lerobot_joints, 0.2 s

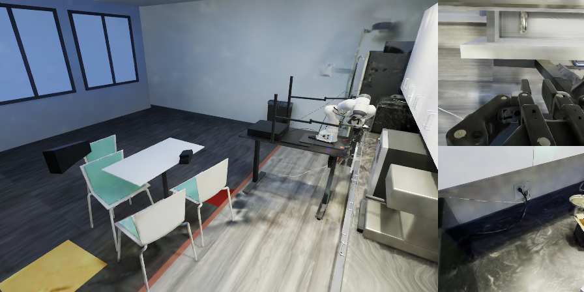R joints -61 60 70 -162 -103 122 -79, 237 193 6, 4 0 -100, -2 -100 0, 20. Camera 162 -2722 1048, -46 78 -41, 86 51 0
{"j1.pos": -60.7, "j2.pos": 60.4, "j3.pos": 69.8, "j4.pos": -162.2, "j5.pos": -103.1, "j6.pos": 122.5, "j7.pos": -78.7, "grip.pos": 23}

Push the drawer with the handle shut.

{"j1.pos": -61.5, "j2.pos": 59.7, "j3.pos": 71.3, "j4.pos": -162.5, "j5.pos": -102.1, "j6.pos": 122.6, "j7.pos": -78.9, "grip.pos": 22}
